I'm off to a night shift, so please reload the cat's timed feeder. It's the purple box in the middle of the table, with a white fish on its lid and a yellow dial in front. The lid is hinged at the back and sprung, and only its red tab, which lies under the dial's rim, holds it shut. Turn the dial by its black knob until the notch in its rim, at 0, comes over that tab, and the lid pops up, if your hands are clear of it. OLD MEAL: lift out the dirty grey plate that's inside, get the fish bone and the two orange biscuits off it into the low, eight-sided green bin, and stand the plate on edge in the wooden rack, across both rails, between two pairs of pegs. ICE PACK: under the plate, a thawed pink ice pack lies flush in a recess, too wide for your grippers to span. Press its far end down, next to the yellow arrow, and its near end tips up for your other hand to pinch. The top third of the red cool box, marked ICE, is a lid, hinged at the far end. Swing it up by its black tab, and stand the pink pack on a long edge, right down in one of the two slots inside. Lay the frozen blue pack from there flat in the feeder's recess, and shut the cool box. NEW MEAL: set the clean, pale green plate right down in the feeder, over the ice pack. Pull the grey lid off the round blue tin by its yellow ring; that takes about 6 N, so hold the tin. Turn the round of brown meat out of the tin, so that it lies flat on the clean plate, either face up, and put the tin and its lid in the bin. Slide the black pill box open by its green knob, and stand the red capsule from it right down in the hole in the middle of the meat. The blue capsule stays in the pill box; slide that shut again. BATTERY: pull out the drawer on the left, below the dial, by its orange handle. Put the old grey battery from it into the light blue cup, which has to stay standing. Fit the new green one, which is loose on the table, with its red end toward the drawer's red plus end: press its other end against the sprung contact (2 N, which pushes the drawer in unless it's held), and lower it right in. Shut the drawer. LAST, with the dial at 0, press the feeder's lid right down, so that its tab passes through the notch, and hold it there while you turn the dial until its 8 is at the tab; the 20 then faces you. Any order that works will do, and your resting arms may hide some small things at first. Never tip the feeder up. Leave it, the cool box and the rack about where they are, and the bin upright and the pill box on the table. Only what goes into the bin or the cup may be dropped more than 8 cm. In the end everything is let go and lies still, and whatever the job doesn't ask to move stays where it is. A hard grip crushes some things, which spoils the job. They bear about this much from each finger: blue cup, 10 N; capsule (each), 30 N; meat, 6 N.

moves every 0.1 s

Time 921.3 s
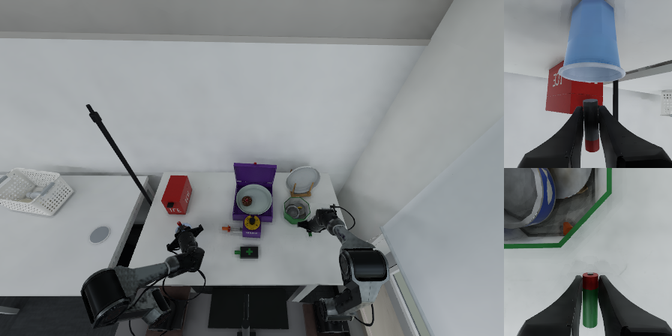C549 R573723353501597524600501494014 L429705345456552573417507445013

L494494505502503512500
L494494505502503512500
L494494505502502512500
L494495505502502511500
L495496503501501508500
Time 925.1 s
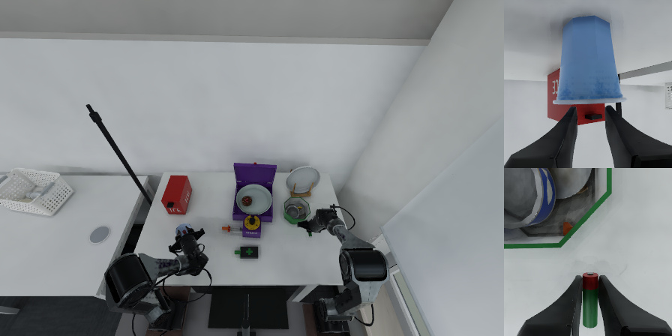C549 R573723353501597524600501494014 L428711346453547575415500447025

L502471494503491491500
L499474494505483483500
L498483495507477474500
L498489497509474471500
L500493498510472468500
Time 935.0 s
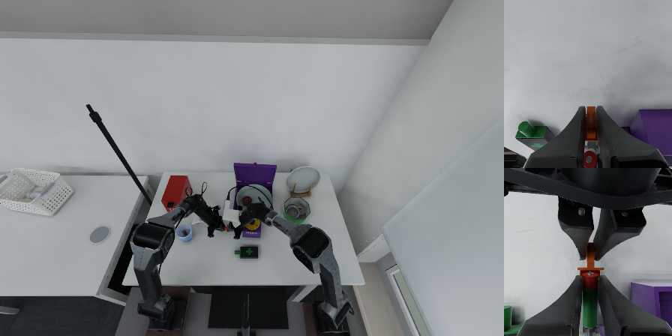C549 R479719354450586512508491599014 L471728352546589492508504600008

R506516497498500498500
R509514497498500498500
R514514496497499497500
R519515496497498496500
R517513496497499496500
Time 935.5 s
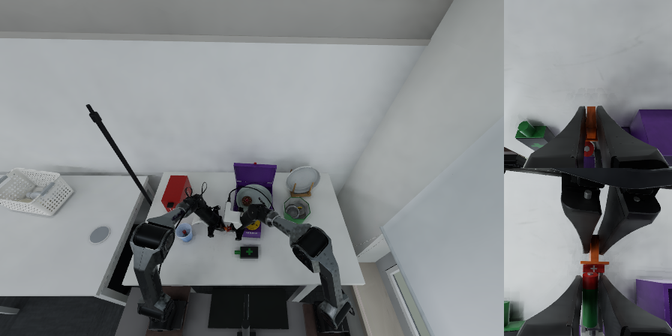C549 R480721353451587510506492599014 L471728352546589492508504600008

R516513496497499496500
R515515493496499491500
R516518491494499487500
R518520491494500481500
R520521491494501477500
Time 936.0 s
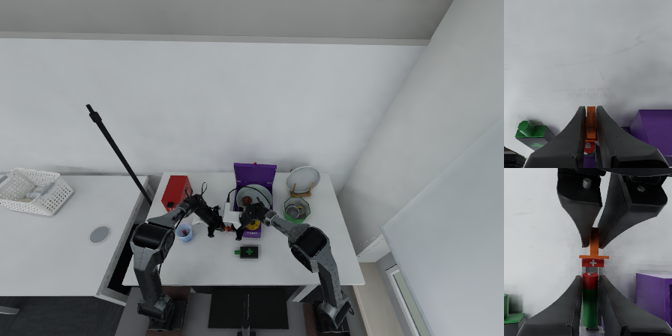C549 R482722354459591510505491599014 L471728352546589492507505600009

R522522492494502474500
R524523492493502473500
R525521492494502476500
R525520492494502480500
R523518492495501485500
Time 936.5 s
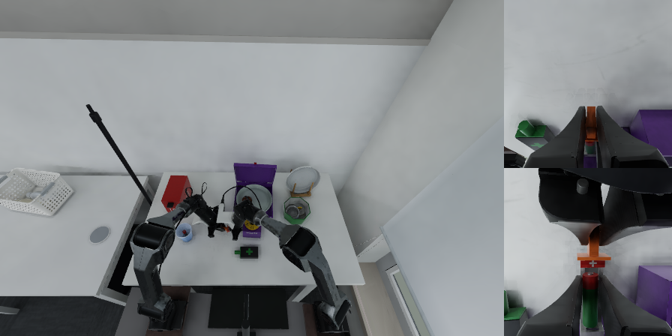C549 R482724354478597510507491599014 L471728352546589492507505600009

R522516493495500488500
R515512495497500492500
R508509497498500495500
R503505499499500498500
R498502501501500500500
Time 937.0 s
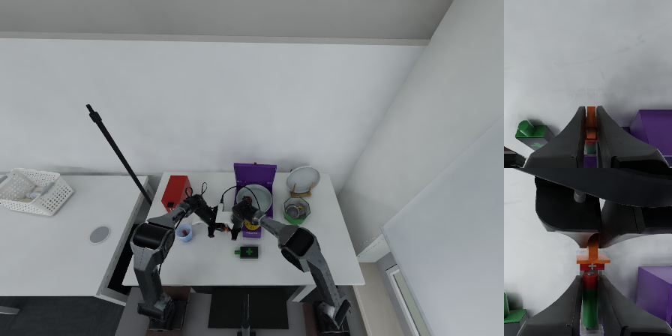C549 R481724354479597510508491599014 L471728352546589492507505600009

R500502501
R502503500
R504504500
R504504500
R504504500
R504504500
R504504500
R504504500
R504503500
R503503500
R503503500
R503502500
R503502500
R503502500
R502502500
R502502500
R502502500
R502501500
R502501500
R502502500
R501502500
hold
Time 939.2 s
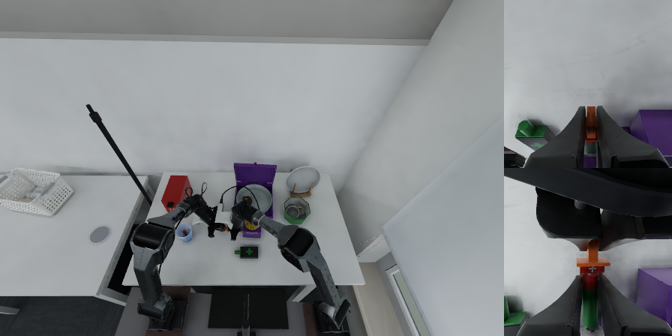C549 R481724354478597511508491599014 L471728352546589492507505600009

R502501500499500499514
R501501500500500500511
R501501500500500500506
R499501498
R499502497
R499502497
R496490497499500502500
R493478497500501505500
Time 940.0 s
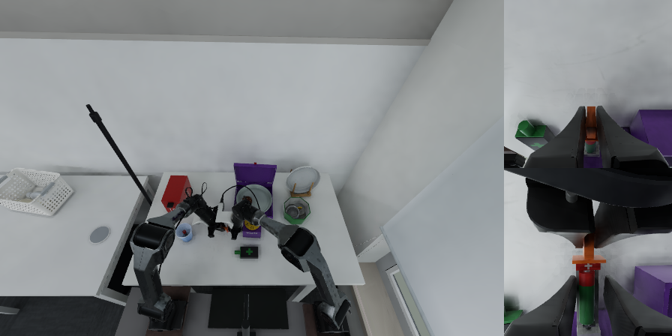C549 R482724354480597511508490599024 L471728352546589492507505600009

R491470497501501507500
R487462500503501509500
R485465503504501510500
R487472503503501508500
R488477504503501507500
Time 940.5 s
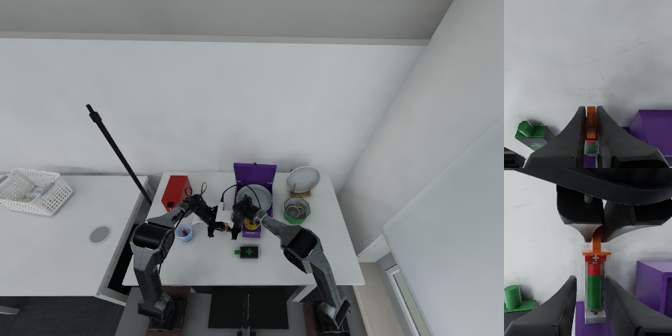C549 R482720352478597510509492599024 L471728352546589492507505600009

R488479505503501507500
R488479506504501507500
R488479506504501507500
R489482505503501506500
R492488504502500504500
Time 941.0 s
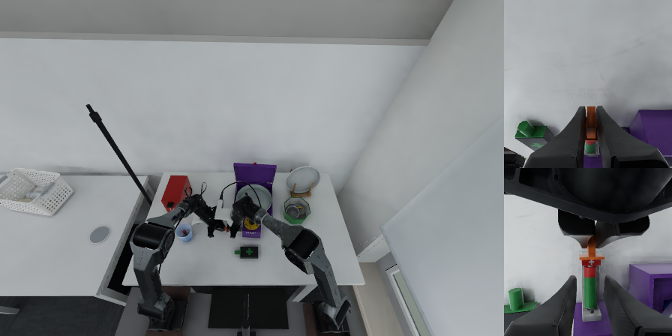C549 R480715353474596511509491599024 L470728352546589493507505600009

R495495502
R498499501
hold
hold
hold
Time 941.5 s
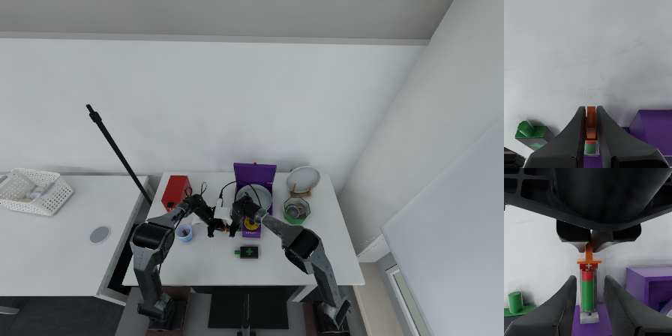C549 R479715354473595512510490599024 L470728352546589493507505600009

hold
R508488510501504501494
R516476521502508501494
R522460537503515504488
R526451546504520506489
R529447550505523508492
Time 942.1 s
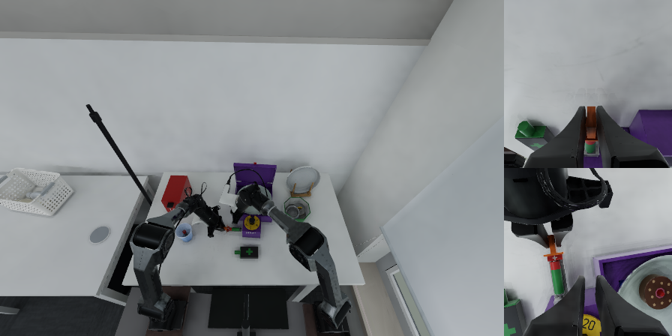C549 R484704364470593519523488597009 L470728352546589493507505600009

R530446550506524509494
R530444547507525511495
R530441543507525512500
R531437539507525514500
R531434536507524516500
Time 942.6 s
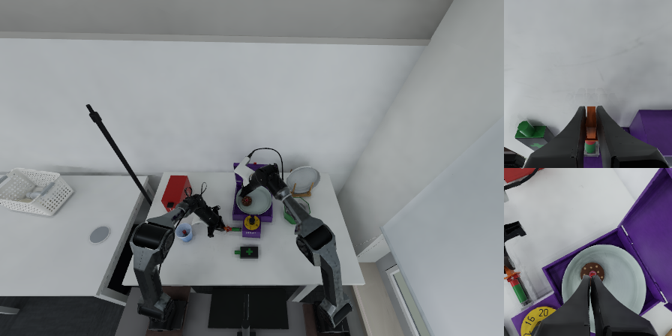C549 R497679385465585540559487580000 L470728352546589493507505600009

R533433534509524517504
R534432533511523517500
R541443539511525516500
R548454546511526514500
R550476549507526511500
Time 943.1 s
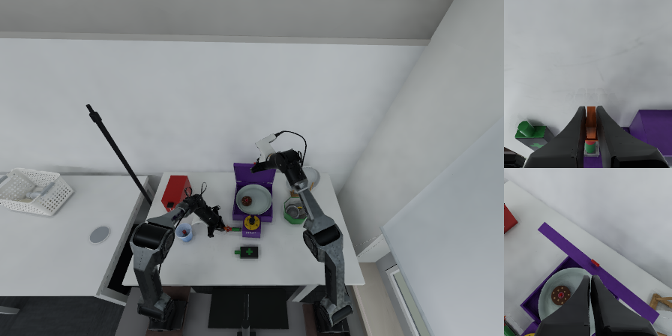C549 R511657397464572559582494557000 L470728352546589493507505600009

R547496550503525510500
R535513540500519507500
R525519529498514504500
R513509518500508502500
R506500512503505501500
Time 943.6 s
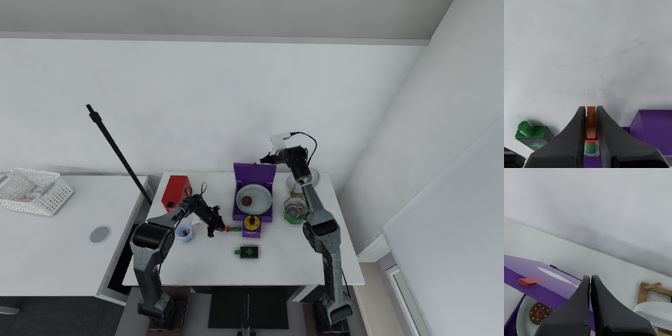C549 R525662410474572564594503535000 L470728352546589493507505600009

R504494508504503500500
R503492507505502500500
R503492506505502500500
R503492506505502500500
R502493505504501500500
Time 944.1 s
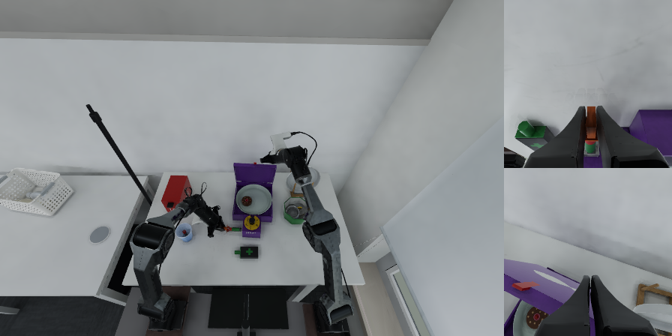C549 R525662411475571566594502534000 L470728352546589493507505600009

R501494503
R501495501
R501496501
R501496500
R501499500
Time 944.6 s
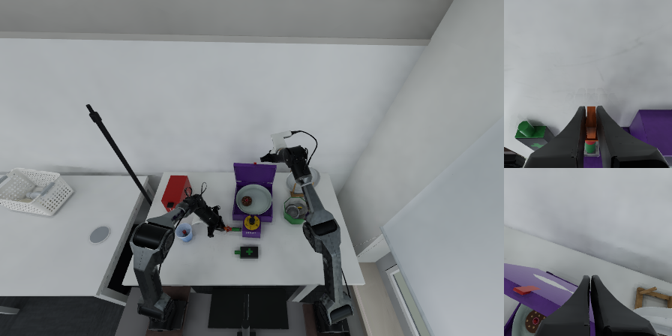C549 R525660411475569568594501534000 L470728352546589493507505600009

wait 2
L510500500
L519500499
L528499499
L534499499
L537499500
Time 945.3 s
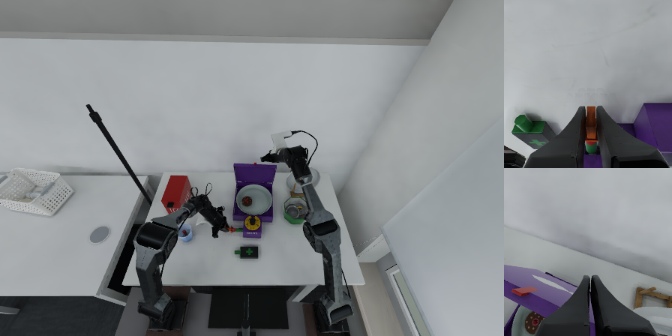C549 R526660412475569568594501533000 L475727352545589491508506599009

L537499501
L532499502
L527499502
L523499502
L522500502
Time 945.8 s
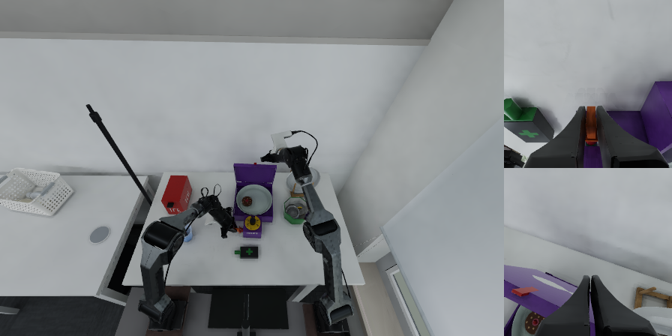C549 R526660412475569568594501533000 L485727351544589491508506599009

L517500503
L512500503
L509500503
L508500503
L508500503
L508500503
L507500503
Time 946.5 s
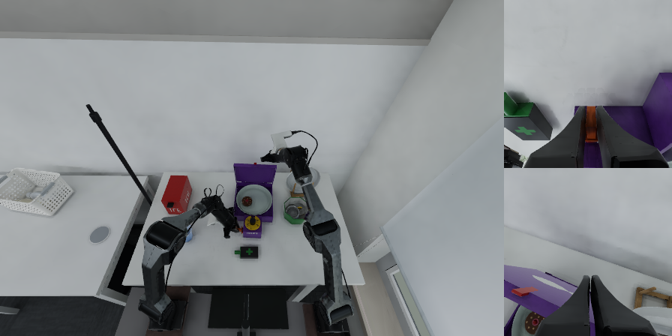C549 R526660412475569568594501533000 L488727351544589491508506599009

L505500503
L503500503
L502500503
L501500503
L500500503
L500500503
L500500502
L500500502
L500500502
hold
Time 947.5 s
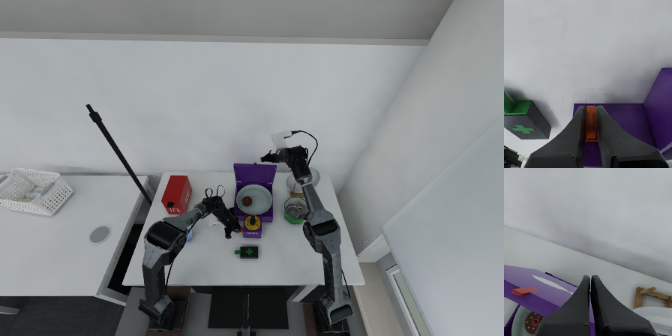C549 R526660412475569568594501533000 L489727351545589492508505600008

L500500501500500499518
L500500500500501499518
L498501499500502500510
L494505495500504502500
L494505495499504502500
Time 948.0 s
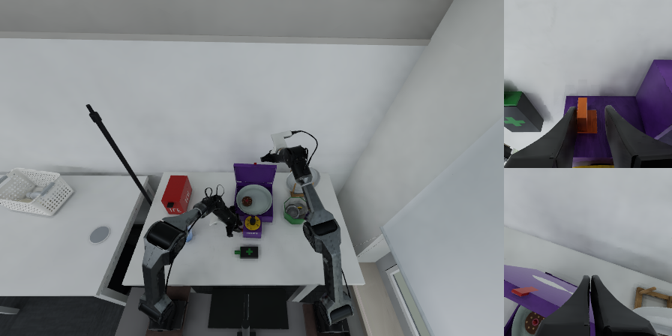C549 R526660412475569568594501533000 L491726353548588494504504600025

L495505495499504502500
R499510499498500499500 L496504495499503502500
R498519497497500499500 L498504495
R497524493496500498500 L488495493499504503500
R496522491497499498500 L479486491500507505500
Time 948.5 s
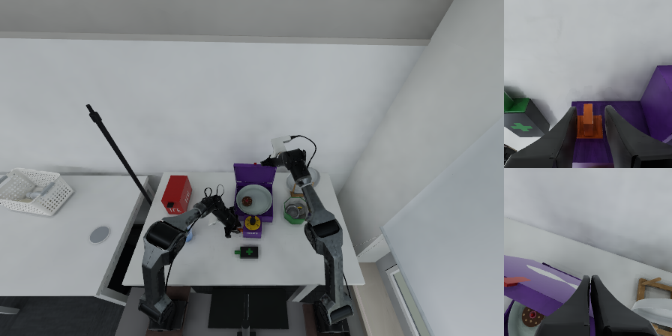C549 R526668410477574564594502533000 L488726351545589491509505599025

R495517485496498498500 L484469487504504501500
R494514480494497497500 L494457484509499496500
R494522468490494495500 L503459484510496494500
R493529459486492494500 L507467486509495493500
R492537452484489493500 L508481494506496495500
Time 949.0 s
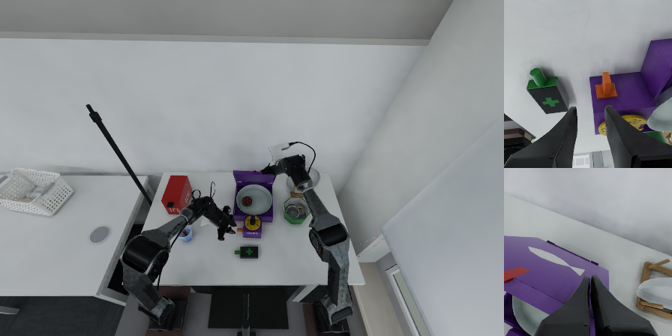C549 R526672402477578558593500537000 L485712345548588499511496599025

R492543451483487493500 L506492500503496496500
R492549452483486492500 L505498504501497498500
R492553454483485492500 L505500504501497498500
R493560465483485491500 L505499504501497498500
R494565475482485491500 L505499504501497499500
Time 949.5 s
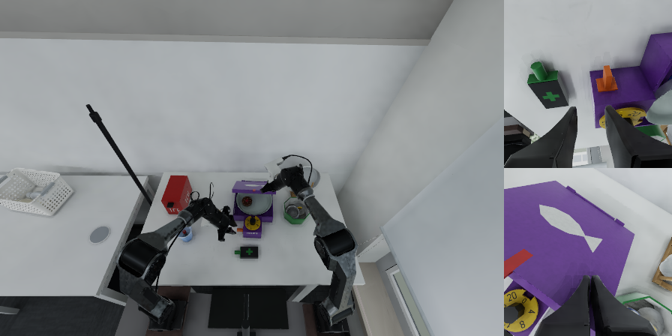C549 R524686386476589540584498553000 L485711344550587501509494599025

R494567491485487493500 L504499503
R495571503487488495500 L503500502
R497569512489491497500 L501500502
R499565517491493498500
R499555514493495499500
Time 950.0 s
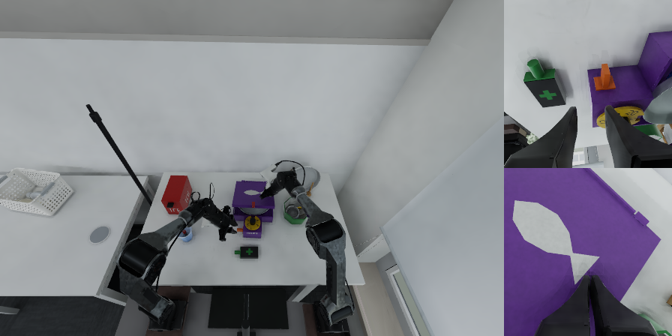C549 R523704391475591532577498564000 L486710345550587502507493600025

R499548508494497499500
R499544503495498499500
R500543500495499499500
R500537496494500499500
R501533491492500498500
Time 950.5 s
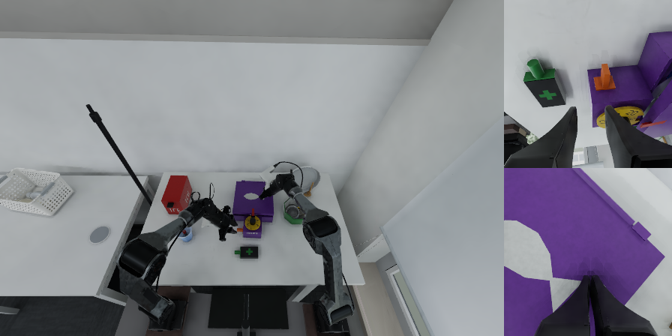C549 R522712397474590536576496565000 L486710345550587502507493600025

R502530489491500498500
R502528488491500498500
R502527488492500498500
R502526488492500498500
R502525488492500498500
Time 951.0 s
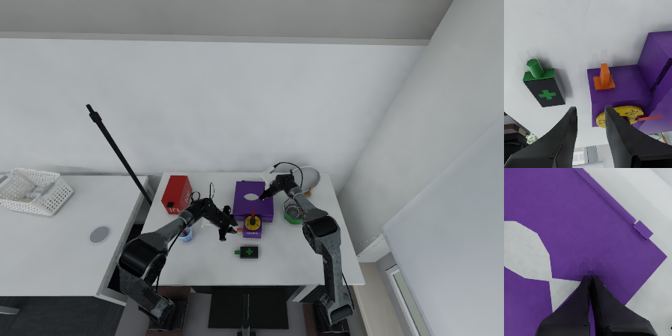C549 R522713397474590536576496565000 L486710345550587503507493600025

R501525488492499498500
R502522488492499498500
R502520489492499498500
R501521489492499498500
R501520489492499498500 L503498501505511500518
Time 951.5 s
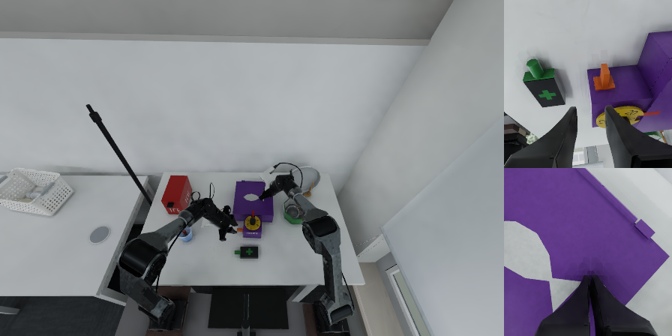C549 R522714397474590535576496565000 L486710345550587503508493599030

R501520489492499498500 L505496503511521501518
R502520489492499498500 L508494504517532501509
R501520489493499498500 L509493504520537502500
R501520489493499498500 L509493502521540502500
R502520489492499498500 L509492502521541502500
